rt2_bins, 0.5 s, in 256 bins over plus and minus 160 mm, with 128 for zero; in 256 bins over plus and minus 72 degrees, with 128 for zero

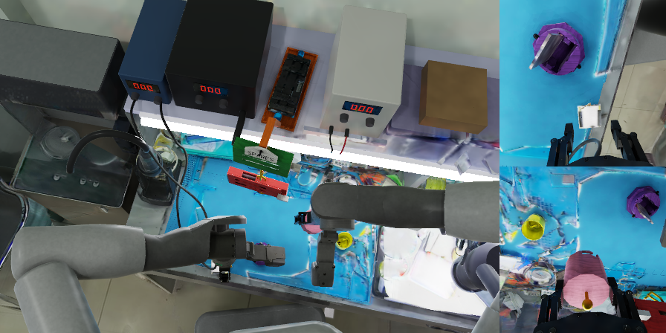R 353 -126 217, 15 -2 -99, 10 99 0, 55. L 292 90 99, 0 5 -100, -100 6 1, 49. Camera 127 42 1163, 37 -3 -93, -8 -100 0

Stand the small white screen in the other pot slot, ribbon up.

0 128 128 128 128 128 128 97 128 127 102 128 128 128 77
